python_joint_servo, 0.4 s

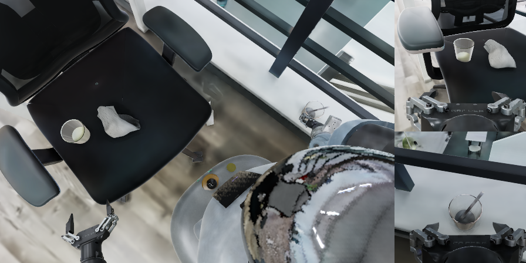R joints -109 41 10 98 92 35 43, 59 -525 245, 27 -55 -79, -90 -44 0, 98. L joints 108 -78 -72 -136 -16 33 42, 300 320 568, 78 -24 -58, -29 -96 0, 104. Camera 138 57 1385, 16 -13 -98, -63 -78 0
right.servo_j([-1.902, 0.718, 0.180, 1.704, 1.612, 0.612, 0.749])
right.gripper.move(0.098)
left.servo_j([1.890, -1.361, -1.250, -2.373, -0.273, 0.576, 0.727])
left.gripper.move(0.104)

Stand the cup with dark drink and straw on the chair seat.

right.servo_j([-1.792, 0.826, 0.114, 1.544, 1.494, 0.673, 0.740])
right.gripper.move(0.099)
